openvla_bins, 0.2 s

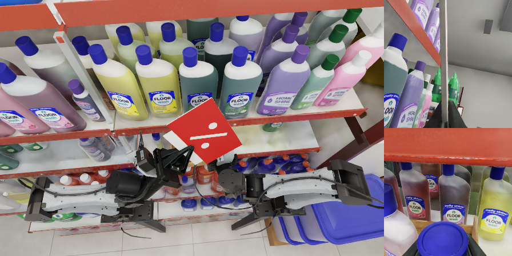R 82 55 792, -26 -80 54, 96 -25 10, 30. L -9 49 524, 66 -64 -40, 25 69 -68, 3. Camera 959, -1 -48 -88

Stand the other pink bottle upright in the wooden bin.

126 115 137 128 128 127 0 128 128 128 128 128 128 0
